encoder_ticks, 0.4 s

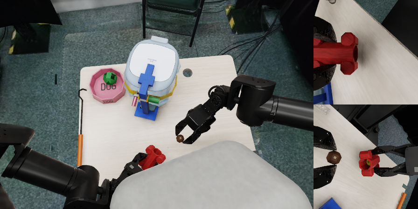R joints -63 -56 90 -118 -14 15 60, 263 -73 140, -33 46 -83, 82 57 -1, 32. L joints 101 137 29 -134 -107 11 -53, 193 52 70, 39 -46 -80, 72 69 -5, 46. Camera 153 33 914, 31 -3 -95, -9 -100 0
1333,1409,3075,707,1886,2221,2735,32,3201,3602,2377,529,833,2168,1440,46

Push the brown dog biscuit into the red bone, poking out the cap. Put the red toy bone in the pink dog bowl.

1316,1477,3059,655,1860,2335,2718,0,3220,3542,2320,579,668,2231,1493,0
